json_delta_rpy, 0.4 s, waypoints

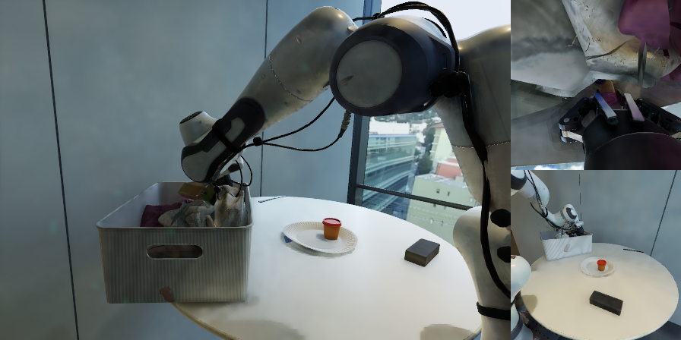R 654 13 56, 6 -46 -89, 99 14 0, 44. Camera 35 477 339, 74 -65 -16, -66 -75 3

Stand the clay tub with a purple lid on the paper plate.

{"arm": {"position": {"x": 0.6, "y": 3.8, "z": 15.5}, "grip": 0.05}}
